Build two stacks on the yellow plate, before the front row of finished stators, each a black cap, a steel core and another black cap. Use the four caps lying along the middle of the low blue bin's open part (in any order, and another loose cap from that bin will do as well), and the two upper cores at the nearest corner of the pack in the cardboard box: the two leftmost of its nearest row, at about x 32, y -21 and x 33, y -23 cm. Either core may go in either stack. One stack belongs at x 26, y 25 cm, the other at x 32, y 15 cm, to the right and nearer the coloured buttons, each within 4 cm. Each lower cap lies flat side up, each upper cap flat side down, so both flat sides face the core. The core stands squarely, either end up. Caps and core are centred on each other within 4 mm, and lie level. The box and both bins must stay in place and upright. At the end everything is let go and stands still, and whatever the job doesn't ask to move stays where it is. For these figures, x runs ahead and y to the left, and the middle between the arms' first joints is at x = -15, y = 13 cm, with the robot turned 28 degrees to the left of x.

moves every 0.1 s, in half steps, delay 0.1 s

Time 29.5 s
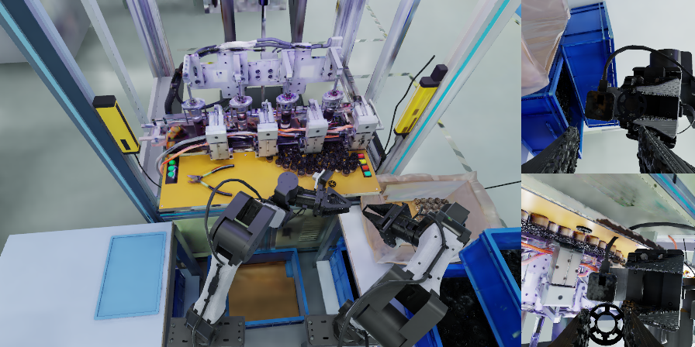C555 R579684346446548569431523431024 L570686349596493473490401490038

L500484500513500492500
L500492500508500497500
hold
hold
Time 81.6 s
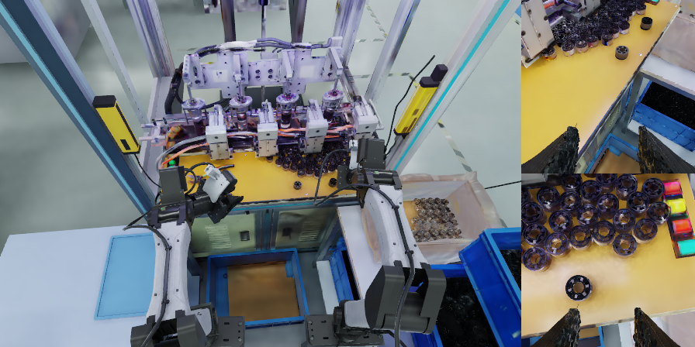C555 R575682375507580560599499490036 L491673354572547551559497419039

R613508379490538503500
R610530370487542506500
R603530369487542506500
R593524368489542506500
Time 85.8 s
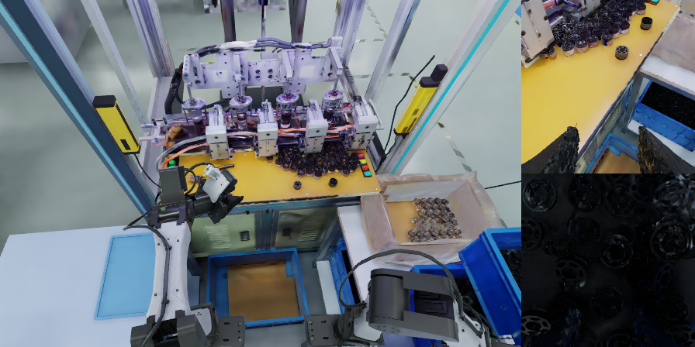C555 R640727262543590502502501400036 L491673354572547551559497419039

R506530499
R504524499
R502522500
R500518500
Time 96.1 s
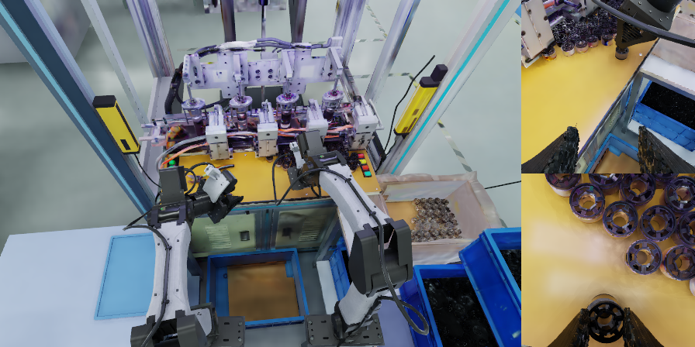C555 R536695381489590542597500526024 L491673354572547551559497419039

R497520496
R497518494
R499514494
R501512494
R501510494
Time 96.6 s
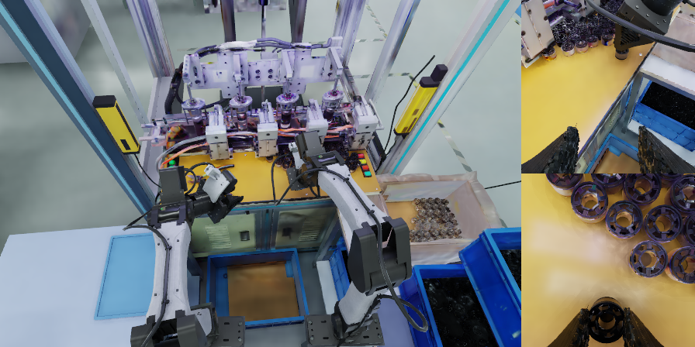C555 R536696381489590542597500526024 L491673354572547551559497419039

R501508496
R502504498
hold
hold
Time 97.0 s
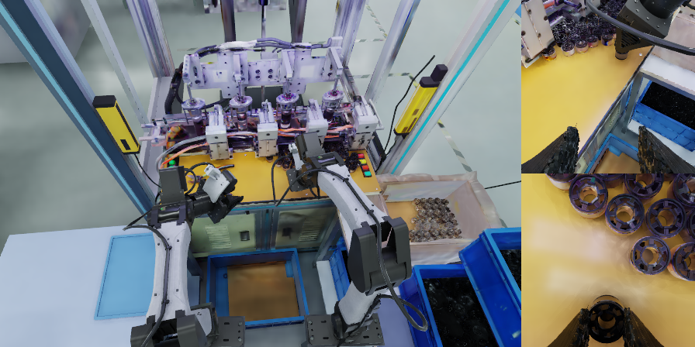C555 R536698380489591541597500526024 L491673354572547551559497419039

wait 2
R500500500500500500522
R502500500500500500522
R502488498500500500513
R502476498
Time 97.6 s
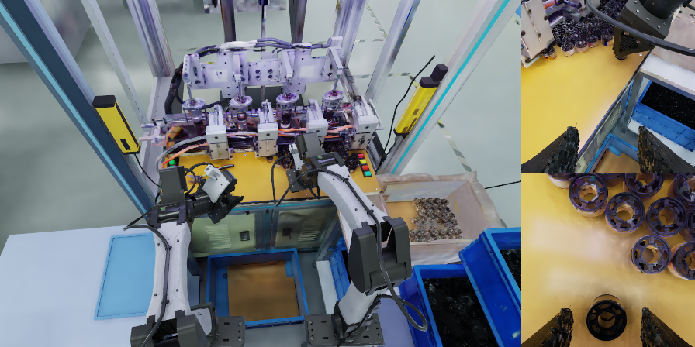C555 R536698380489591541597500526045 L491673354572547551559497419039

R503456491
R504438487
R506416475
R512404460
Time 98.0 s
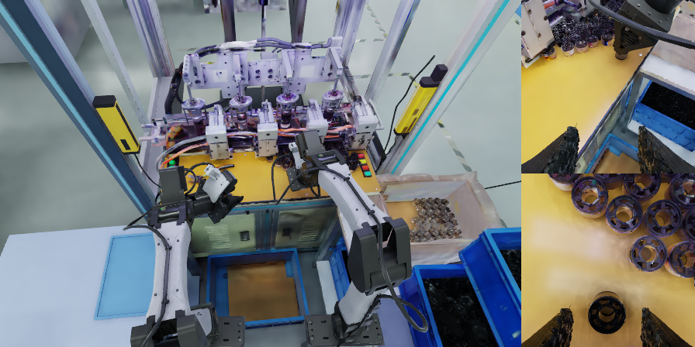C555 R536695380489591540597500526045 L491673354572547551559497419039

R517390437
R522376420
R518398434
R513430452
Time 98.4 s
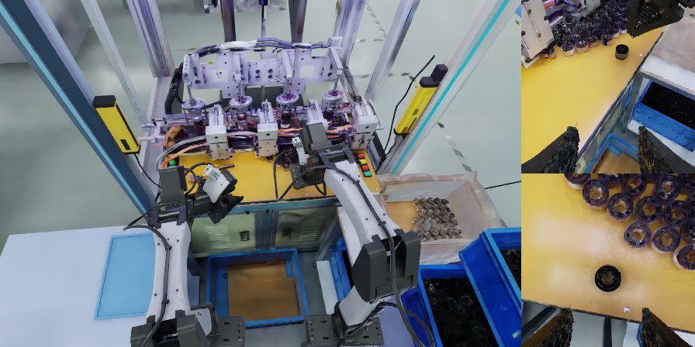C555 R537683374489591541597500526045 L491673354572547551559497419039

R509464468
R507478477
R505474483
R504474485
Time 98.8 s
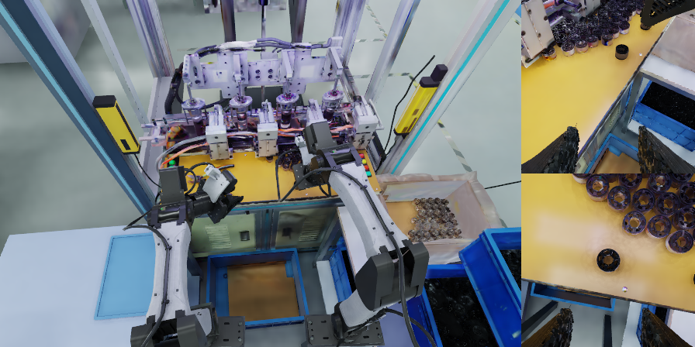C555 R538680371489591540597500526045 L491673354572547551559497419039

R504474489
R503476493
R503482495
R502488498
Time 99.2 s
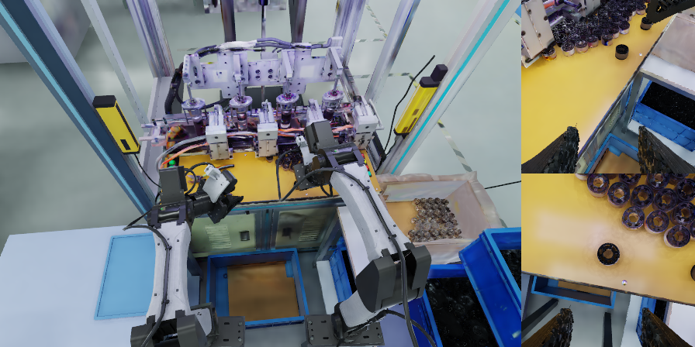C555 R538677370489591540597500526045 L491673354572547551559497419039

hold
hold
hold
hold
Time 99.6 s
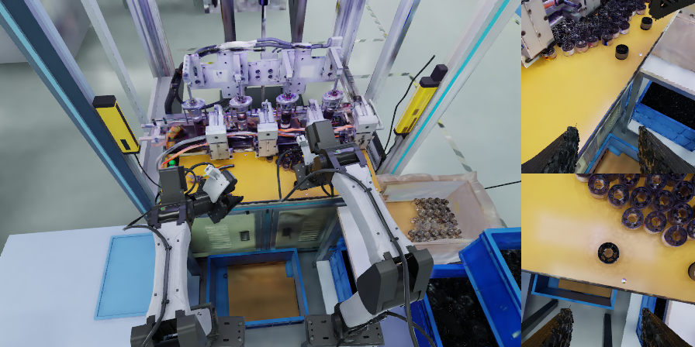C555 R538676369489591540597500526045 L491673354572547551559497419039

hold
hold
hold
hold
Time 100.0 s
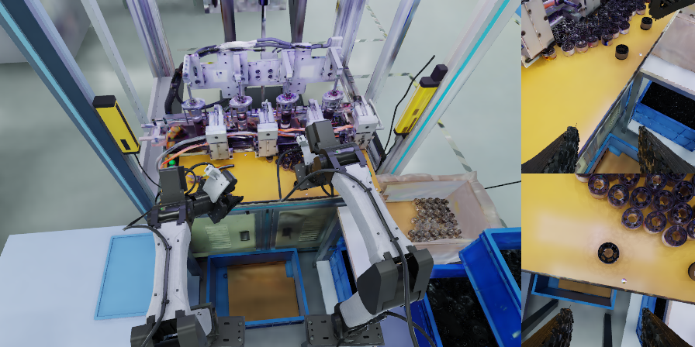C555 R538676369489591540597500526045 L491673354572547551559497419039

hold
hold
hold
hold
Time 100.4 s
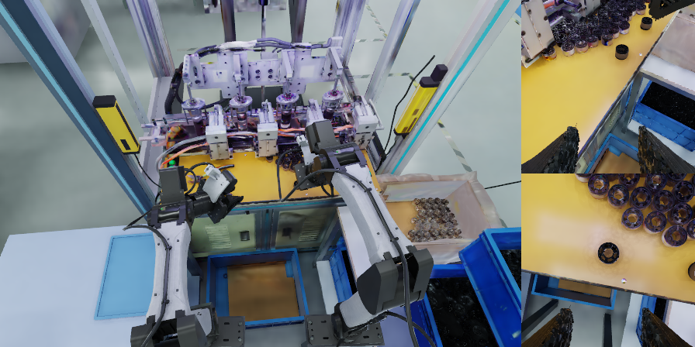C555 R538676369489591540597500526045 L491673354572547551559497419039

hold
hold
hold
hold
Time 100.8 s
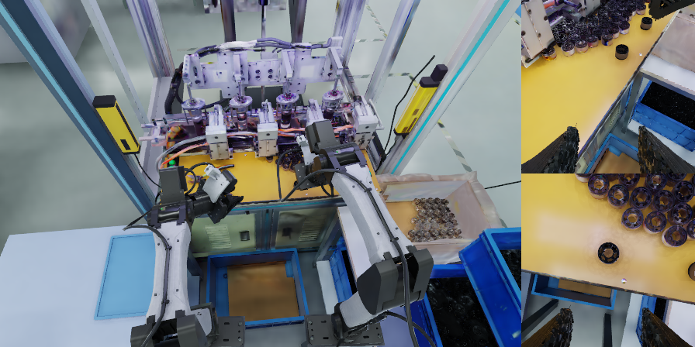C555 R538676369489591540597500526045 L491673354572547551559497419039

done
